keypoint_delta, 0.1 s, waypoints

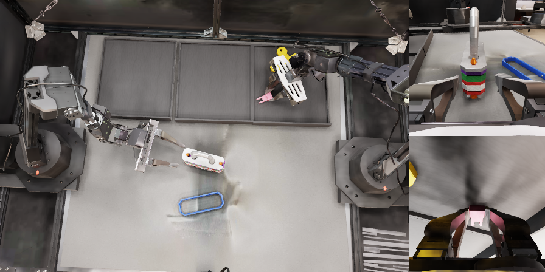R 209 1043 381, -32 94 -14, 40 1 -92, 21. L -72 1008 186, 94 21 -26, -26 -1 -96, 48. Camera 1061, 0 97 23, 100 0 0

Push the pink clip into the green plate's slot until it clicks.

R500472500510500479493500518 L506500499498501496501500505
